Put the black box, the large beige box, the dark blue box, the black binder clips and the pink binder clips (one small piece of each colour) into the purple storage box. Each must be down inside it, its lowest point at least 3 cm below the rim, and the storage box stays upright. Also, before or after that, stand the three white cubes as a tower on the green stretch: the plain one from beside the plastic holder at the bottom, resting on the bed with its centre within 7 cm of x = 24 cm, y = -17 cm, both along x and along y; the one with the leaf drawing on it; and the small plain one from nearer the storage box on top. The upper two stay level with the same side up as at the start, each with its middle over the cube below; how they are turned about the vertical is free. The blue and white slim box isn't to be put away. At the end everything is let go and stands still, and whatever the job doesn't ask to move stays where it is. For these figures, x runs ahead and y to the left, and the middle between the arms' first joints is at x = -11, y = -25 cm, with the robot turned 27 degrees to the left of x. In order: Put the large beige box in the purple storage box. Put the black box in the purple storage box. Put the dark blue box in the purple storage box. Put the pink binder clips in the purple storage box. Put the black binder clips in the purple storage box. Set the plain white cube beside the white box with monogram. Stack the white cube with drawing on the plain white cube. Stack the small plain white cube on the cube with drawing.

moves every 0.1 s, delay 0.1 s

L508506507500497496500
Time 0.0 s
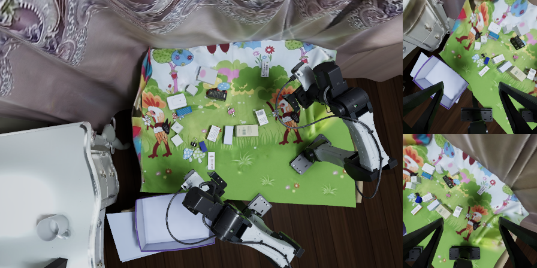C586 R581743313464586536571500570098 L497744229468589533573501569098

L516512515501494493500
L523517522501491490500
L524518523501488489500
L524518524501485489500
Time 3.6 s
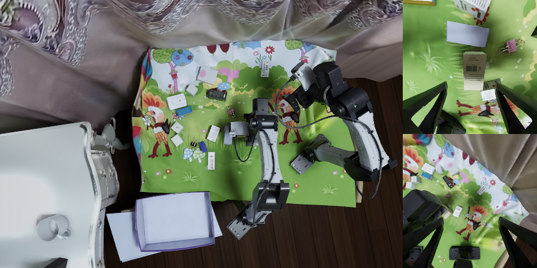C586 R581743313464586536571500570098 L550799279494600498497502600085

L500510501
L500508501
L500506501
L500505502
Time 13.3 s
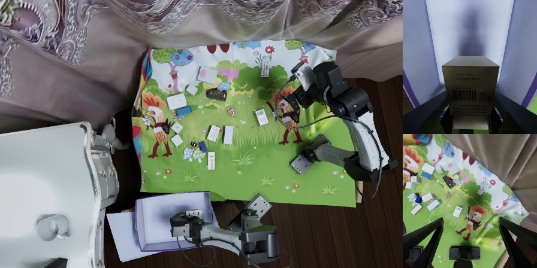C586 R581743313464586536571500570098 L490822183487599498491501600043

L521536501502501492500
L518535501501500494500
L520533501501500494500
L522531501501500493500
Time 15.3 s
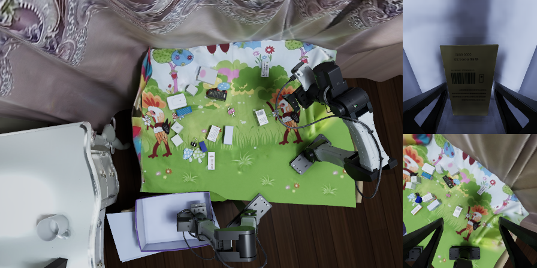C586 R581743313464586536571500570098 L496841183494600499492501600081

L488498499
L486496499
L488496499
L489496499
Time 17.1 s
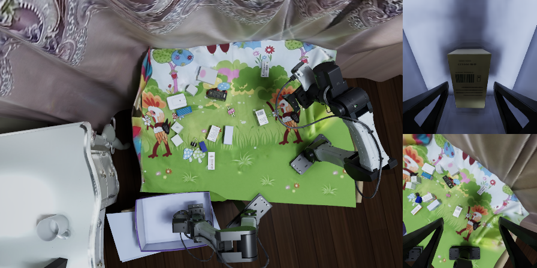C586 R581743313464586536571500570098 L493835183498600499492501600081

L496455503499500505500
L498454507499500506500
L498458516497500506500
L497462524496501507500
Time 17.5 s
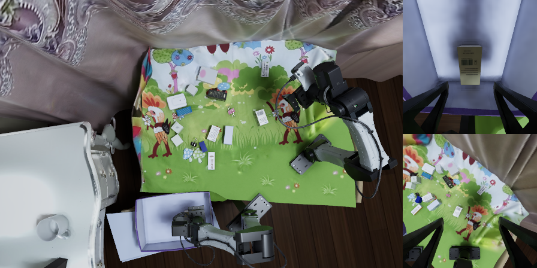C586 R581743313464586536571500570098 L495821184497600499493501600081

L498468530495500507500
L500471530494499507500
L501474532493498507500
L500476532492497508500
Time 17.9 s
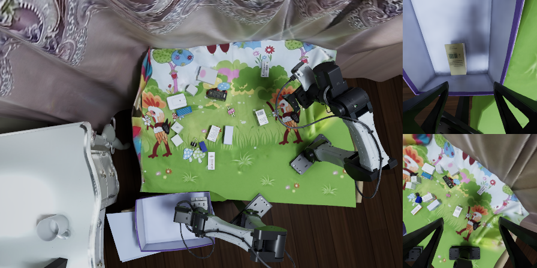C586 R581743313464586536571500570098 L496812195494600497499503600081

L500478533492496509500
L500480534493496510500
L500481535493495511500
L501482535494495511500
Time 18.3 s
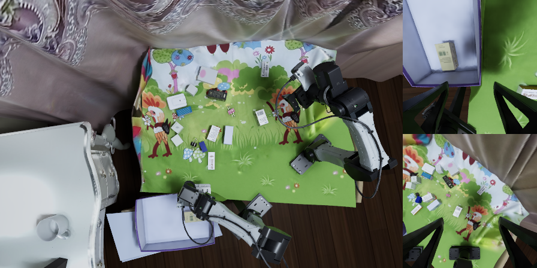C586 R581743313464586536571500570098 L498806209490599491503509600081

L501485535494495510500
L502488535494496510500
L501489536494496511500
L502489536494497512500
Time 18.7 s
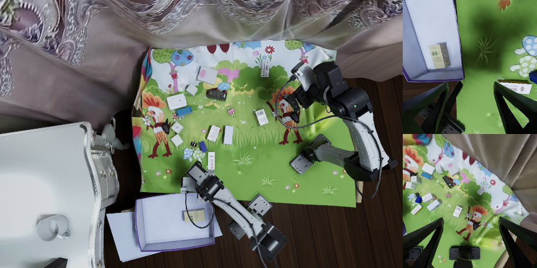C586 R581743313464586536571500570098 L501802222483598487504514599081

L501489537495497512500
L501489537496497512500
L500489538497498513495
L501490538497498513495
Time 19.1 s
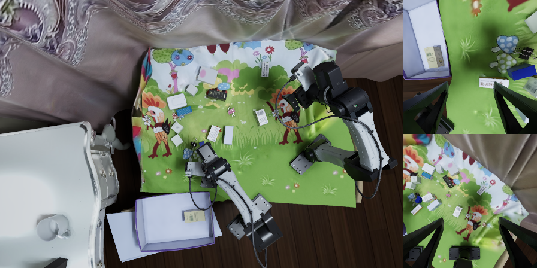C586 R581743313464586536571500570098 L503799236476596483505519598080

L501491539498499514495
L501491539499499514500
L501491539499500514500
L501491540499500514500
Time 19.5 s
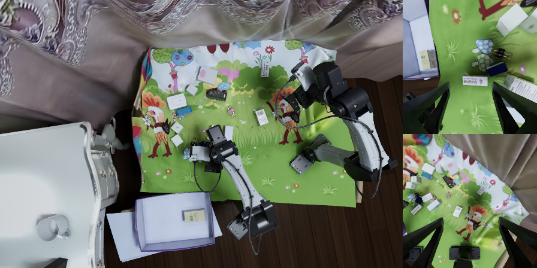C586 R581743313464586536571500570098 L506797250467593483506520598075

L502491540500500514500
L502492540501501514500
L502491541501501514495
L502491541501501514495
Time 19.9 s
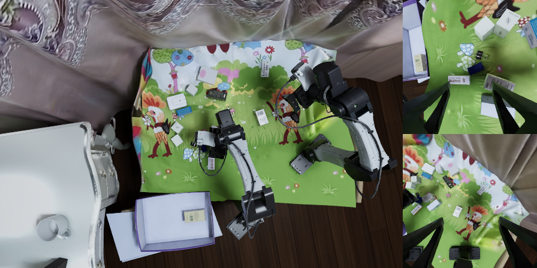C586 R581743313464586536571500570098 L508795264458589484507521598074

L503492542502502515494
L503493542503502515500
L503493541503503515500
L503493541503503514500
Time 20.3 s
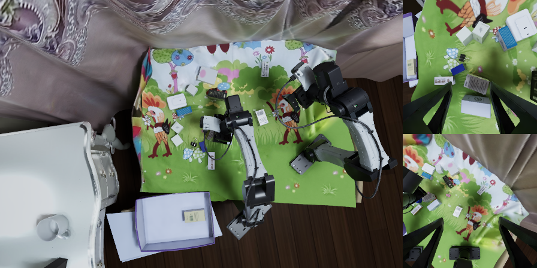C586 R581743313464586536571500570098 L510794279449585488508519598067

L503493541504503514500
L504493543504503514500
L504494542505504514500
L505496543505504514500
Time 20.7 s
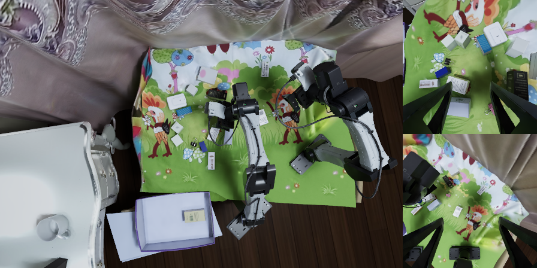C586 R581743313464586536571500570098 L512793294441581495511515598067

L505496542505504514500
L505497543506504514500
L506500541506505513500
L506501541506505513500
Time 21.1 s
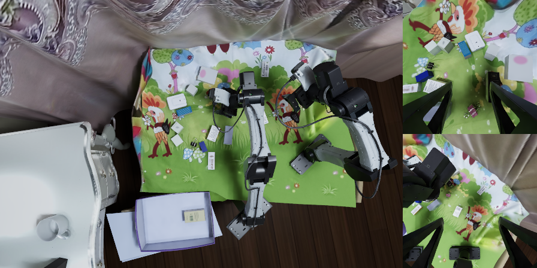C586 R581743313464586536571500570098 L515793308434575504515508599067

L504501527503504510500
L504506523502503510500
L503509521503503509500
L504511522503503509500
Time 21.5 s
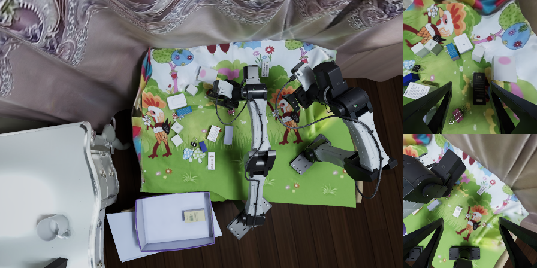C586 R581743313464586536571500570098 L516795318430571510518504598067

L504515513500503507500
L503514507500502506500
L502512502499501506500
L502513496496501505500
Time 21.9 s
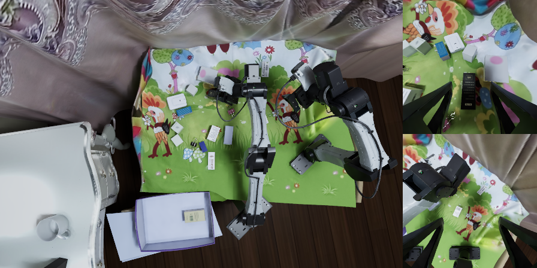C586 R581743313464586536571500570098 L516800323429569514520500598067

L502510497497501505500
L502510497497501505500
L502509498498501505500
L502508498498501505500
